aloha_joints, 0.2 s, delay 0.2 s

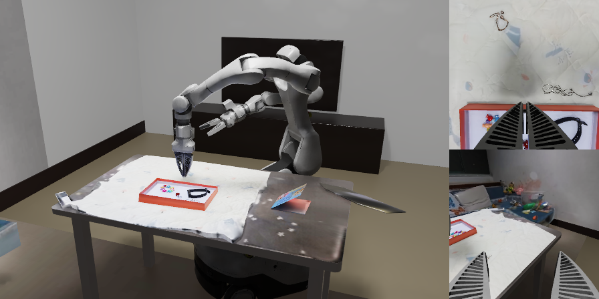R joints -144 3 8 -167 5 -25 7, 354 -244 157, 93 4 -37, 3 -100 -1, 119. L joints -42 14 137 -78 -40 9 -57, 554 81 66, 1 0 -100, -82 57 -1, 5. Camera 955 1754 808, -32 -88 -34, -94 34 0
[-0.739, 0.248, 2.389, -1.369, -0.691, 0.153, -1.000, 0.04, -2.510, 0.058, 0.138, -2.915, 0.080, -0.433, 0.128, 0.99]

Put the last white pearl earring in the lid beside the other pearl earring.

[-0.751, 0.295, 2.410, -1.275, -0.619, 0.055, -0.984, 0.00, -2.510, 0.058, 0.138, -2.915, 0.080, -0.433, 0.128, 0.99]
